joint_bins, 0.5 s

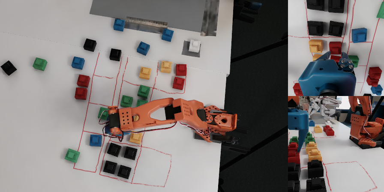R joints -16 34 -27 85 -16, 248 64 39, 0 -3 -100, 100 -3 0, 27. Camera 150 212 896, 4 -29 -96, -99 -15 0

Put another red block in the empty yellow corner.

128 129 129 123 130 3
